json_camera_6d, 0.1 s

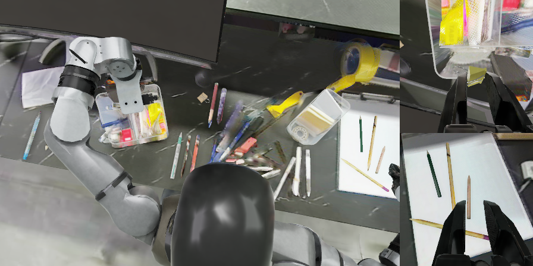R 513 91 667, 30 -46 84, 91 41 -10, 19. L -163 -106 650, -3 22 98, -98 18 -7, 19. Camera 748, 0 -22 -98
{"right": {"position": [0.513, 0.091, 0.667], "rotation": [0.294, -0.792, -0.536, 0.908, 0.407, -0.103], "gripper": 0.019}, "left": {"position": [-0.163, -0.106, 0.650], "rotation": [0.193, 0.959, -0.209, -0.981, 0.182, -0.074], "gripper": 0.019}}

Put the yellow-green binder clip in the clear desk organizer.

{"right": {"position": [0.512, 0.089, 0.663], "rotation": [0.299, -0.786, -0.541, 0.909, 0.407, -0.089], "gripper": 0.020}, "left": {"position": [-0.162, -0.107, 0.653], "rotation": [0.181, 0.961, -0.211, -0.983, 0.175, -0.048], "gripper": 0.000}}
